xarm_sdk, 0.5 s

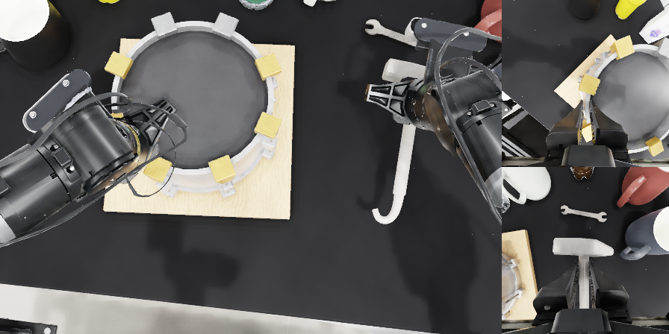R 369 -216 94, 37 -2 -93, -10 -99 -2, 16. L 265 130 135, 25 5 -97, 73 -67 16, 9. Camera 101 -26 800, 22 2 -97, 8 -100 0
right.set_servo_cartesian([369.1, -216.3, 94.1, -178.7, -21.9, -6.5])
right.set_gripper_position(132)
left.set_servo_cartesian([264.5, 129.9, 135.2, 170.9, -12.0, 49.1])
left.set_gripper_position(76)

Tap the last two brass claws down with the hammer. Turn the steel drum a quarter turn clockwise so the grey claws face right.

right.set_servo_cartesian([366.7, -223.7, 87.6, -181.1, -20.5, -5.4])
right.set_gripper_position(0)
left.set_gripper_position(0)
